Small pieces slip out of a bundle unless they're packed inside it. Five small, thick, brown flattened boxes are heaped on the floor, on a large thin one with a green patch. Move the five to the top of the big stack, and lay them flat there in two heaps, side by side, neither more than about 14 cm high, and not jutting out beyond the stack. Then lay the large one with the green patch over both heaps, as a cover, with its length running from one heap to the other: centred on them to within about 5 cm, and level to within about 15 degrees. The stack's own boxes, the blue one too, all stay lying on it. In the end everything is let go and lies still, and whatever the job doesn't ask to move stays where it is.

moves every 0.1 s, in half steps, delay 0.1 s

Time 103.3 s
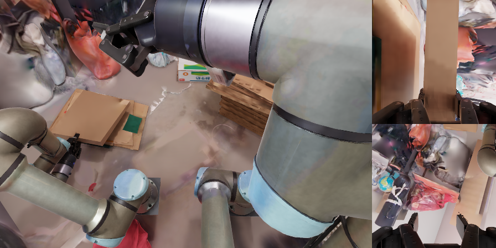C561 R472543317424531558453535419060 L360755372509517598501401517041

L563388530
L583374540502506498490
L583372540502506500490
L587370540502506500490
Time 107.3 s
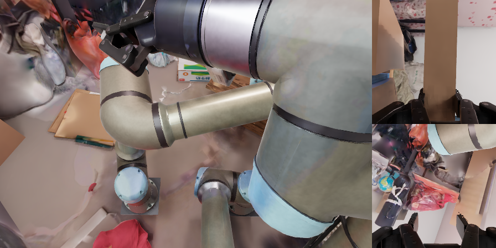C561 R472543317424531558453535419060 L582616414534508594500400509041

L603530492
L576542487
L566544486500502500490
L554552483
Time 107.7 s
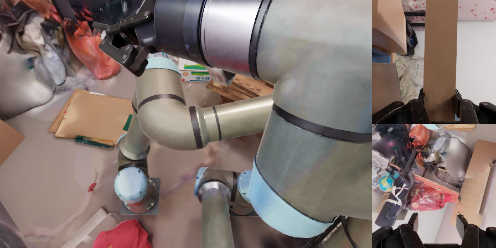C561 R472543317424531558453535419060 L600622412535508593501400509041

L548556480
L542562478
L538566480
L538566480
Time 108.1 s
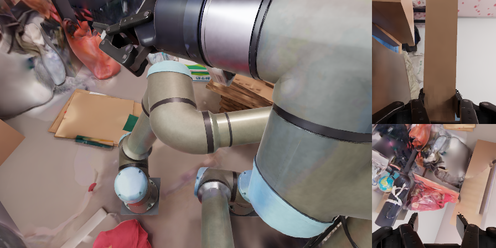C561 R472543317424531558453535419060 L608632408536508593501400509041

L538566480
L538564478
L536566479
L530552483
